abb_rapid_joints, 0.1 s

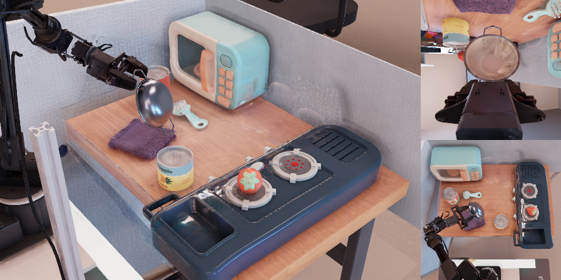R joints 47 12 28 -66 89 -44, 272 73 148, 46 -83 -32, 88 48 4, 37. Camera -195 -722 648, 52 63 -58, 77 -63 0
MoveAbsJ [46.6,11.6,28.1,-66.1,89.4,-44.2], vmax, fine, tool0;
g_MoveTo 37.4;

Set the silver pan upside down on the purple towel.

MoveAbsJ [49.8,20.5,28.8,-68.9,92.7,-36.5], vmax, fine, tool0;
g_MoveTo 34.6;
